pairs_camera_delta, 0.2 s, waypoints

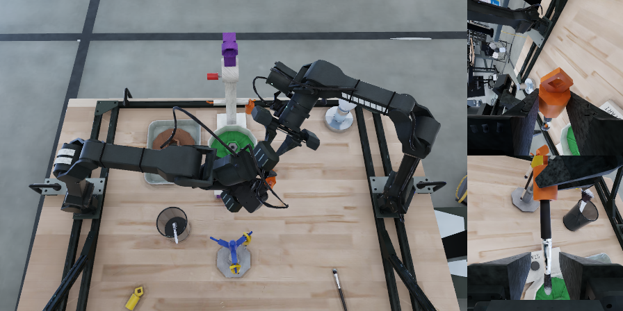R 98 -10 873, -47 80 36, -88 -39 -28, 33. L 86 54 813, 75 6 66, -49 71 51, 28. Camera 1020, -1 -42 -91

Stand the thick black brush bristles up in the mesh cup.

R: position x=-3 y=+5 z=+2 rotation rx=-0.4 ry=+0.2 rz=+0.3 grip=-1 | L: position x=+0 y=-1 z=+0 rotation rx=+0.2 ry=+0.0 rz=+0.0 grip=-28
